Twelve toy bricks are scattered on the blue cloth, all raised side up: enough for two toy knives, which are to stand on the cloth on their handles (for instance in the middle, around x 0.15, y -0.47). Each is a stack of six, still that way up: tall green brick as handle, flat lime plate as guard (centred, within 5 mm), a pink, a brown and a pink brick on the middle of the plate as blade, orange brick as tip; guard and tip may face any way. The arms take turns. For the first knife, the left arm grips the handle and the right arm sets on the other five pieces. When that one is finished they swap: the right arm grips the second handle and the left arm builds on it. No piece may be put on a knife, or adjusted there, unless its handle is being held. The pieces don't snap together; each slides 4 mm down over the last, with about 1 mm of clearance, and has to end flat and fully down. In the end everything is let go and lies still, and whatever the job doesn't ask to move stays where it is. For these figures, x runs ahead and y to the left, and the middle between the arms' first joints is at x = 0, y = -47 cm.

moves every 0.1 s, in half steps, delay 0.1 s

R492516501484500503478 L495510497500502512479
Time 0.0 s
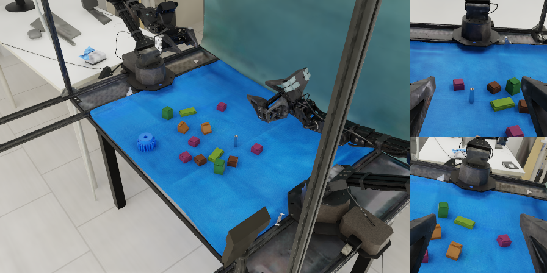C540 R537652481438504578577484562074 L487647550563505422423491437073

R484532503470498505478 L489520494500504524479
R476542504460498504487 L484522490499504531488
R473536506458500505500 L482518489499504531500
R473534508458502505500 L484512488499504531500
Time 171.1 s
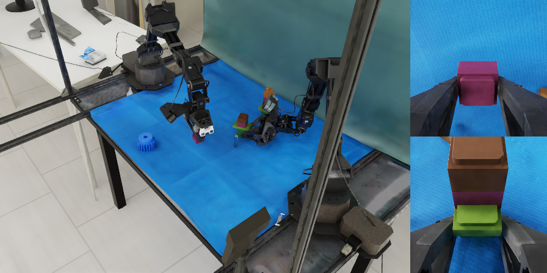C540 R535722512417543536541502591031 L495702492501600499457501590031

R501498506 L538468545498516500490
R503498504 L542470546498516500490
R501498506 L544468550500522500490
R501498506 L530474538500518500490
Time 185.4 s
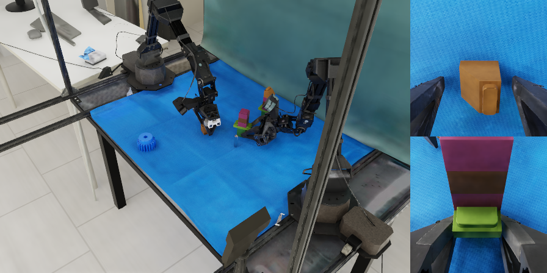C540 R536722512417543536541502591031 L501718520500600499458501591058

hold
hold
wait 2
L500500500500500500460
L502500500498500500460
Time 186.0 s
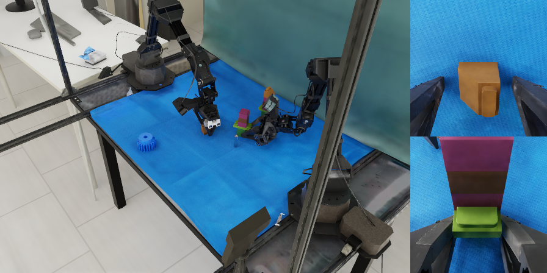C540 R536722512417543536541502591031 L501718520500600499458501591044

L502500500498500500472
L500500500500500500486
L500500500500500500486
L500500502500500500486
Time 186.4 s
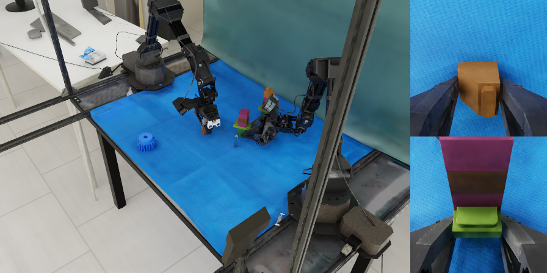C540 R536722512417543536541502591031 L501718520500600498459502591031

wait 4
L500478500
L500458500500504500490
L514426496500514498490
L528404485495522497490
L544398483495524497490
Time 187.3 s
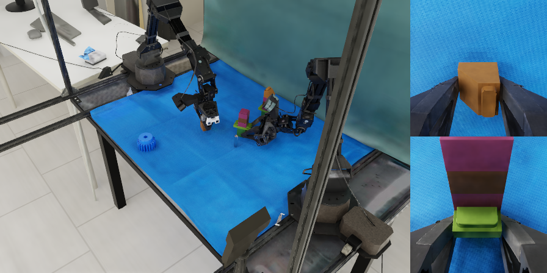C540 R536722512417543536541502591031 L501713521499600500465499594031

L556402483495524497490
L560410484495524497490
L560414484495524497490
L558422485495522497490
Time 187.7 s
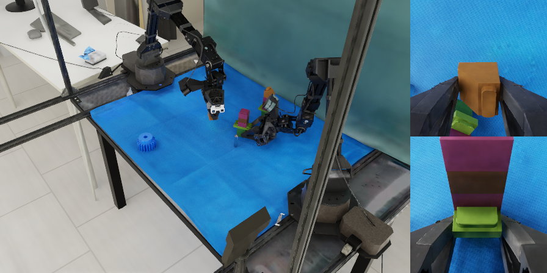C540 R536722512417543536541502591031 L509698519499600499481501598031

L554432485498524498490
L553440487500524498490
L551444488500524498490
L553450487500524498490
